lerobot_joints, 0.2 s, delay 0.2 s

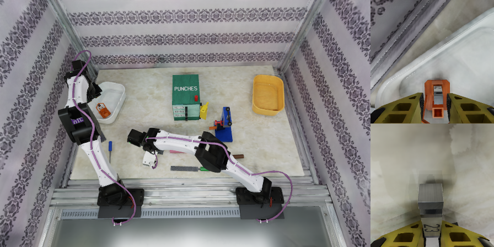R joints 69 143 121 -56 19 -100, 242 166 16, 37 6 -93, 20 97 14, 12. L joints 18 127 115 -59 -7 -22, 472 490 113, 26 24 -94, 67 -75 0, 22. Camera -162 3 957, 49 1 -87, -1 -100 -2
{"right_j1.pos": 69.1, "right_j2.pos": 143.1, "right_j3.pos": 121.0, "right_j4.pos": -56.2, "right_j5.pos": 18.7, "right_j6.pos": -99.8, "right_grip.pos": 13, "left_j1.pos": 18.2, "left_j2.pos": 126.8, "left_j3.pos": 114.9, "left_j4.pos": -59.2, "left_j5.pos": -7.4, "left_j6.pos": -21.9, "left_grip.pos": 24}

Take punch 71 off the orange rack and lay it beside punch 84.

{"right_j1.pos": 69.3, "right_j2.pos": 143.5, "right_j3.pos": 124.3, "right_j4.pos": -59.7, "right_j5.pos": 18.7, "right_j6.pos": -99.6, "right_grip.pos": 28, "left_j1.pos": 18.3, "left_j2.pos": 126.6, "left_j3.pos": 114.8, "left_j4.pos": -58.8, "left_j5.pos": -7.1, "left_j6.pos": -21.4, "left_grip.pos": 24}
